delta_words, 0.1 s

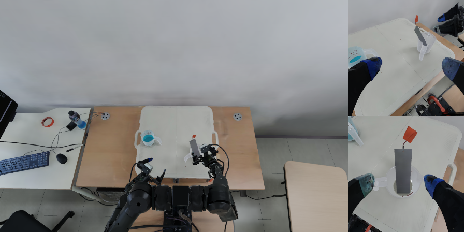R 137 1202 428, -37 54 76, 90 -1 44, 76. L -102 1135 319, 61 30 73, 77 -4 -63, 93. Camera 1365, -1 88 48, 100 1 0

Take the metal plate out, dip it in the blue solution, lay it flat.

R left 3 down 6 away 6 tipnear 1 close 1
